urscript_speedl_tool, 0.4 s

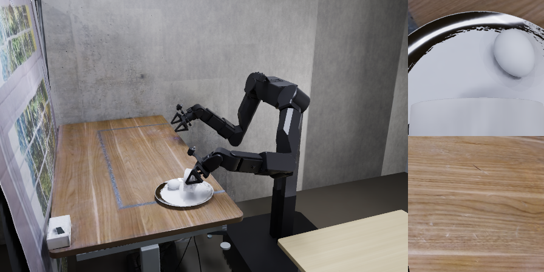R -174 678 2027, -83 53 -16, -29 -17 94, 99. L -59 706 1402, -72 68 14, 22 2 98, 78. Base. Camera 792, 0 34 94, 100 0 0

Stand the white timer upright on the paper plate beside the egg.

speedl(in_tool([0.000, 0.000, 0.000, 0.00, 0.00, 0.00]), a=5) # right
rq_move(3) # right
speedl(in_tool([-0.026, -0.005, 0.016, 0.01, -0.01, 0.00]), a=5) # left
rq_move(161) # left
set_base([0.000, 0.000, 0.000])
